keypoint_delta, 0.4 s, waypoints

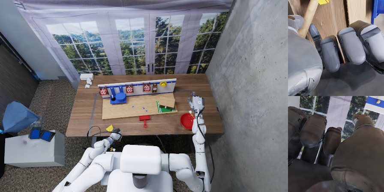R 388 1064 701, 0 61 79, -48 69 -54, 28, tips -56 -139 242, -52 -174 243, -21 -128 155, -1 -126 152, 16 -134 143. L -254 1342 472, -50 70 51, 69 -3 72, 11, tips -67 163 213, -67 182 213, -33 154 119, -11 157 116, 4 170 108. Camera 1381, 0 83 55, 100 0 0

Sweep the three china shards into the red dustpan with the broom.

R454519484498480511512496507t500499500i500501500r500500500 L520445533517528472532527488t500500500m500500500
